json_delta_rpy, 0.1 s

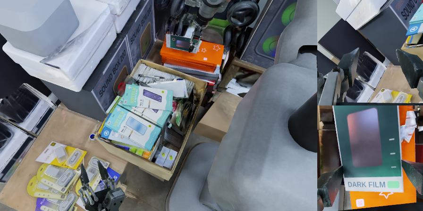R 346 -456 225, 15 2 -99, 21 -98 1, 81. L 397 216 337, 80 -59 -4, -45 -56 -70, 52. Camera 173 213 955, 20 -39 -90, -89 -46 0

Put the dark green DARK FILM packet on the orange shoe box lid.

{"right": {"position": {"x": -0.2, "y": -3.2, "z": -4.0}, "rotation": {"roll": 0.0, "pitch": 0.1, "yaw": -0.4}, "grip": 0.80}, "left": {"position": {"x": -0.4, "y": -3.1, "z": -1.7}, "rotation": {"roll": 0.8, "pitch": -0.5, "yaw": -0.4}, "grip": 0.57}}
